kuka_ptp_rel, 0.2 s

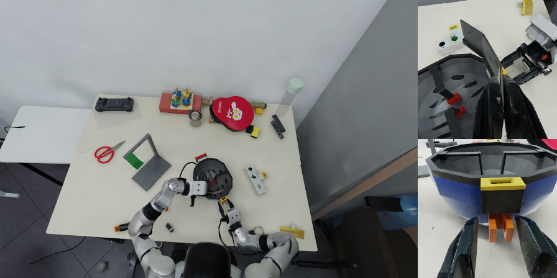R joints -56 -50 114 -9 49 -46 -54, 294 -49 58, 86 49 -14, 50 -87 0, 35. L joints -57 49 -26 -11 -32 42 -64, 297 12 177, 6 -86 -51, -99 1 -13, 3. Camera 46 19 1061, 49 2 -87, 7 -100 2

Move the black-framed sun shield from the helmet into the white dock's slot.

R: PTP_REL {A1 -0.40, A2 -5.83, A3 2.59, A4 -6.56, A5 -5.68, A6 1.32, A7 -1.19}
R: GRIP(36.2)
L: PTP_REL {A1 -7.79, A2 -3.84, A3 -4.76, A4 14.39, A5 6.80, A6 -11.60, A7 -6.66}
L: GRIP(0.0)
